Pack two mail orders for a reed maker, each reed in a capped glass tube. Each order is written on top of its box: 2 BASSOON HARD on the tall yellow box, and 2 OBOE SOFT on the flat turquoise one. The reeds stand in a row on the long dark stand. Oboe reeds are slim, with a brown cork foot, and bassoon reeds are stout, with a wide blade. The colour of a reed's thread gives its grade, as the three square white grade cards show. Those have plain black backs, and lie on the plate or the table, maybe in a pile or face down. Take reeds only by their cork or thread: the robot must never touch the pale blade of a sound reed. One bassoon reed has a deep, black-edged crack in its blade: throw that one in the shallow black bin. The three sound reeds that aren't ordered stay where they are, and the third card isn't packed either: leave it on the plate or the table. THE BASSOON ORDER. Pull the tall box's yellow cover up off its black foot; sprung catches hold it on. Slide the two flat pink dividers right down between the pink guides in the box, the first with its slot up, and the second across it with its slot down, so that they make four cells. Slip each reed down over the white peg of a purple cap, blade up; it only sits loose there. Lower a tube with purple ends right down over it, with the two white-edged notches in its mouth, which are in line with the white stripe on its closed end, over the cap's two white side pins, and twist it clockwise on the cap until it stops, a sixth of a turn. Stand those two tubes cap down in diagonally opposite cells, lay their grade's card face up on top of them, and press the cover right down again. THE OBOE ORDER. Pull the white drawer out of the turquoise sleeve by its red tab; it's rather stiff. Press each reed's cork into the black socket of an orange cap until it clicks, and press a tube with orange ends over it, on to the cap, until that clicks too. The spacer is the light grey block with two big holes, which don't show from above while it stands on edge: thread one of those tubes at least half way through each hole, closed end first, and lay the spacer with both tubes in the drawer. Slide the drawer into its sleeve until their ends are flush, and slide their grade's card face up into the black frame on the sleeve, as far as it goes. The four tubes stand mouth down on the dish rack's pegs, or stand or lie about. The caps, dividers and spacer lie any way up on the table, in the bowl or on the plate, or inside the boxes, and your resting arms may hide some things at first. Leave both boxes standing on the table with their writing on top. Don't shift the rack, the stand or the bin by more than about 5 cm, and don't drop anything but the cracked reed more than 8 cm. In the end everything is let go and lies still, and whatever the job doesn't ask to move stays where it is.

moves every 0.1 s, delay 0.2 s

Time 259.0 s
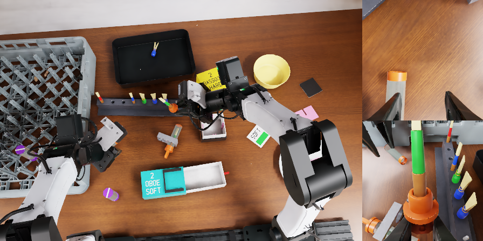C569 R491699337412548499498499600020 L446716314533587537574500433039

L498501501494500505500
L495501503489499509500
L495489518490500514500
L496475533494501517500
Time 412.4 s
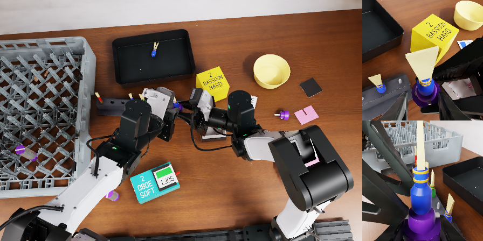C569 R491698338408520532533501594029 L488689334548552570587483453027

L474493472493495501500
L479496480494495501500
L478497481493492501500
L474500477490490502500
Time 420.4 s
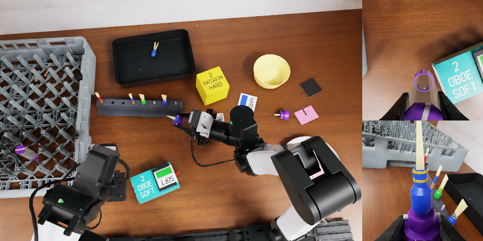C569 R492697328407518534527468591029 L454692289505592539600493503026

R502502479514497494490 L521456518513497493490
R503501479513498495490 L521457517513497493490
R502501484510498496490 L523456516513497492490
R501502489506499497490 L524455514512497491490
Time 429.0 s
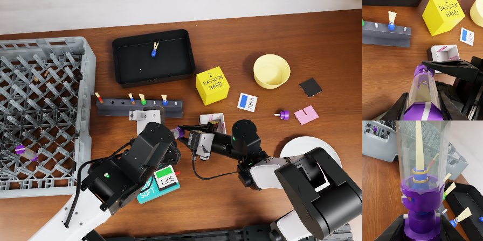C569 R493697320407518534521450584029 L487678312527572564594467496026

L501504502
L501502501
hold
hold
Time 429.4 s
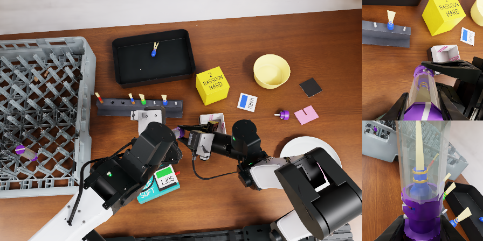C569 R493697320407518534521450584029 L487679312527572564594468496026

hold
L500501501
L501501501
L501503501
L501503501
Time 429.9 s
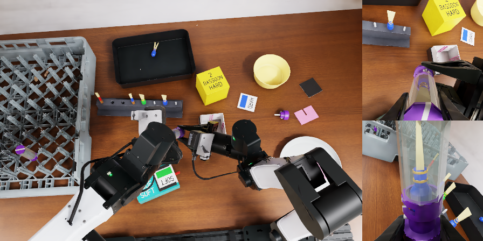C569 R493697320407518534521450584029 L488679312527572564594467496026

L501503501
L501503501
L501503501
L500503501
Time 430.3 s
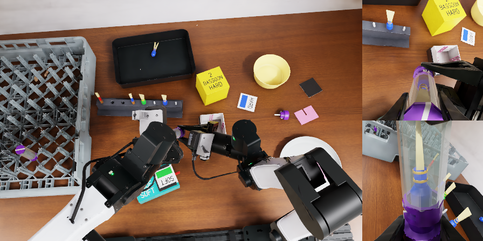C569 R493697320407518534521450584029 L488680313527572564594467496026

L500503501
L501503501
L501504502
L502506503
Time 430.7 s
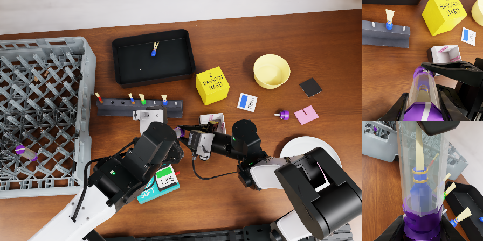C569 R493697320408518534521450584029 L488681313527572564594467496026

L501505502
L501504500
hold
hold
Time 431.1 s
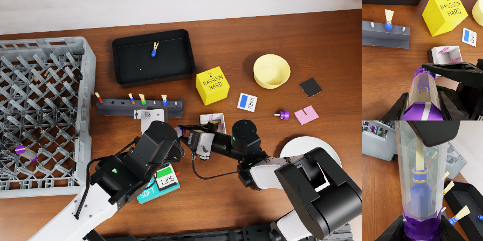C569 R493697321408518535522450584029 L489682314527572564594467496026

L500498499503507503490
L499495499506514506490
L499494498509519509490
L500494497510522510490
L500494497511524511490
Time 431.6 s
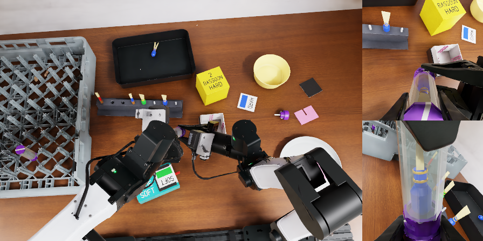C569 R493697321408518535522450584029 L489682314531571564595471486026

L500494498511524512490
L501494498511525513490
L501494498511525513490
L501494498512525512490
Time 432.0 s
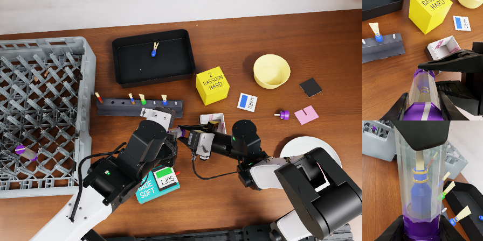C569 R493697321408518534522450584029 L489682314537569562591484463026

L500494498512525512490
L501492499512525512490
L503491501512525513490
L502491501512525513490
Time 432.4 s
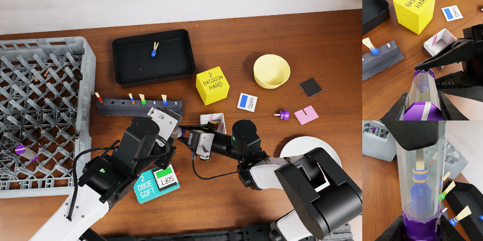C569 R493697321408518534522451584029 L489682314544568558581498441026

L502490501512525512490
L502493501510522511490
L502496500509519510490
L501499500507516509490
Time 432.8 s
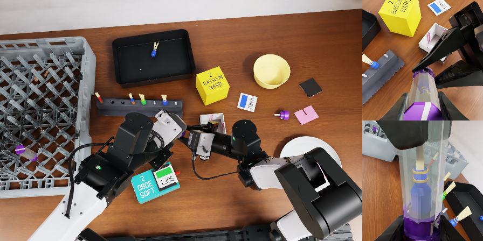C569 R493697321408518534522451584029 L489682314549569553564513424026

L501500500505513507490
L501499500503509505490
L501499500501505503490
hold
